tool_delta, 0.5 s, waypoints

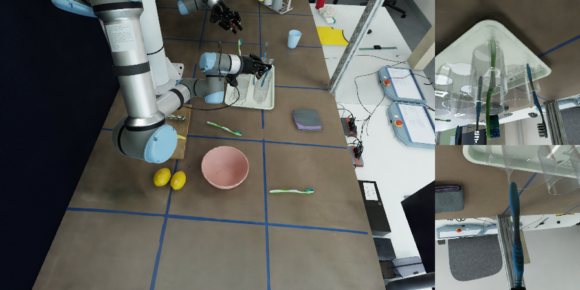R 236 724 928, 88 33 35, -29 -21 93, 6. L 119 771 1302, 64 47 -61, 72 -7 69, 42. Camera 985, 1 82 57, 100 -1 0

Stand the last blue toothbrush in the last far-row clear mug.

R564493517499494484494 L500500500500500500499
